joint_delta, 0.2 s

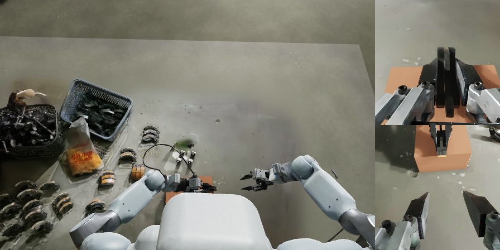R joints -37 34 -27 77 17 13 -58, 357 -200 148, -4 70 -71, 100 6 0, 42. L joints 48 -64 21 -65 -9 -14 45, 348 -63 84, 5 -88 -48, -100 -6 0, 19. Camera -1 30 1442, 45 2 -89, 3 -100 -1

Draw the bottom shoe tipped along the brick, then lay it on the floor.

R500500500500500500500501 L502510500468506533496481
